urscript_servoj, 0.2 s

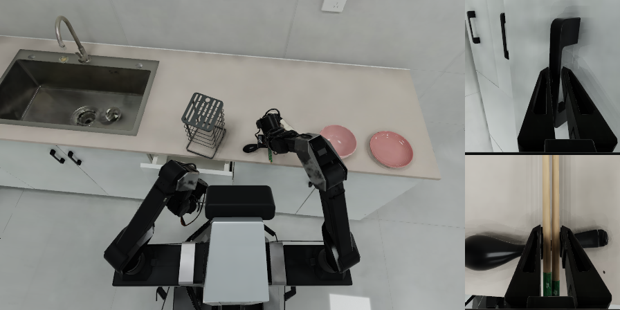R joints 30 131 -81 10 -16 24, 449 -148 40, 56 -2 -83, -2 -100 0, 13. L joints -42 150 -27 -65 36 -119, 317 193 -128, 68 18 -71, 73 -6 68, 9. Camera -134 22 988, 48 -2 -88, -1 -100 2
servoj([0.5265, 2.2792, -1.4070, 0.1733, -0.2826, 0.4229]) # right
rq_move(218) # right
servoj([-0.7323, 2.6254, -0.4718, -1.1432, 0.6322, -2.0809]) # left
rq_move(229) # left

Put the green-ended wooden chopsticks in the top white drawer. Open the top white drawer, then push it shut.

servoj([0.5437, 2.2291, -1.3633, 0.1754, -0.2660, 0.4005]) # right
rq_move(255) # right
servoj([-0.7979, 2.6068, -0.3556, -1.1385, 0.6250, -2.1580]) # left
rq_move(255) # left
